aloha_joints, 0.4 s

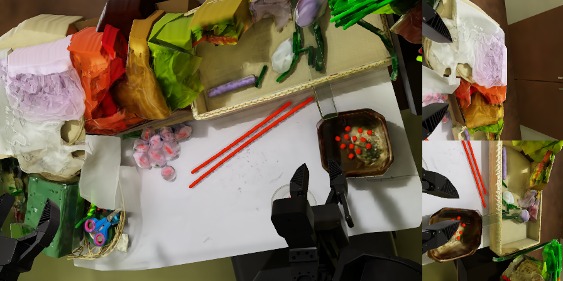R joints 12 -48 37 -139 -70 30 -71, 294 -169 119, 63 -6 -77, -1 -100 7, 38. L joints 24 15 29 -153 4 70 -40, 372 331 252, 79 -22 -58, -27 -96 -1, 94. Camera 394 -284 855, -1 37 -93, -24 -90 -36
[0.421, 0.257, 0.514, -2.671, 0.061, 1.218, -0.691, 1.00, 0.209, -0.844, 0.651, -2.429, -1.221, 0.527, -1.242, 0.41]

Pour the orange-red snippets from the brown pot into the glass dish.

[0.421, 0.257, 0.514, -2.671, 0.061, 1.218, -0.691, 1.00, 0.175, -0.810, 0.681, -2.417, -1.173, 0.564, -1.292, 0.42]
